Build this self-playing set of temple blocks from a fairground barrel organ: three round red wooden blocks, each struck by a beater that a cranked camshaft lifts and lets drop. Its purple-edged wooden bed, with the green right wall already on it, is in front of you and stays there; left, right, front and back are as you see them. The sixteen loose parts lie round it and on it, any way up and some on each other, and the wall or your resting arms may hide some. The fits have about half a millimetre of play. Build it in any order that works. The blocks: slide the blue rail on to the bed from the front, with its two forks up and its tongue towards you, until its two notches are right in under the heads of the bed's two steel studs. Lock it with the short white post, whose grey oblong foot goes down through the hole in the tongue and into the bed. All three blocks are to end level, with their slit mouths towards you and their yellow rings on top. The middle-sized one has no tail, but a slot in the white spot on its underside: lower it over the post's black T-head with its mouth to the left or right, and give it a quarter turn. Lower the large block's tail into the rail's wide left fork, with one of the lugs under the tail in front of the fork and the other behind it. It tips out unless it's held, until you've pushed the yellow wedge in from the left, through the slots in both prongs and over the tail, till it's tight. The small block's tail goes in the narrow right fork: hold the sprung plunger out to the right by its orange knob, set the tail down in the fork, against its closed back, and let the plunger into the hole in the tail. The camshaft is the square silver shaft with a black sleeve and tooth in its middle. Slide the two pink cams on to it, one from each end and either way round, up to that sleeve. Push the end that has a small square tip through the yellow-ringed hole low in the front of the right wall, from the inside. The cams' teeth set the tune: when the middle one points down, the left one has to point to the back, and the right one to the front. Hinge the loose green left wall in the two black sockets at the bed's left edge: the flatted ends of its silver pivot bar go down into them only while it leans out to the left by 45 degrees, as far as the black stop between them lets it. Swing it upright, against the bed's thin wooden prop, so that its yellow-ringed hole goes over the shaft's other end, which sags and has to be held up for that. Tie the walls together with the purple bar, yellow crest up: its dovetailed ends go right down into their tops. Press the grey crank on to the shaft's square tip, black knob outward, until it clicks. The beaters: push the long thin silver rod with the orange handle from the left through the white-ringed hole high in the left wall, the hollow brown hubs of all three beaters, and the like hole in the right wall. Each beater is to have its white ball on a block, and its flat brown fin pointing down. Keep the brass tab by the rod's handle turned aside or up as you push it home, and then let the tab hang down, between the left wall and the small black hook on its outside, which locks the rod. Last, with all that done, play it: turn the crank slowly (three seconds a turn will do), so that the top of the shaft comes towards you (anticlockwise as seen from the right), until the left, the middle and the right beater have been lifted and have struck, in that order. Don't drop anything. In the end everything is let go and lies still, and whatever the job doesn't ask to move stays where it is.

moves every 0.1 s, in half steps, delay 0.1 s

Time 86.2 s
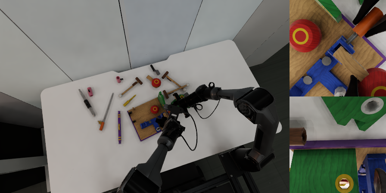C573 R538718293436571469543499410014 L535712276509597523595499470041

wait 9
R508500503
R513500505
R516500508
R518500508501500498490
R521500507
R527500509
R530498512
R528500512
R525500508
R521498507
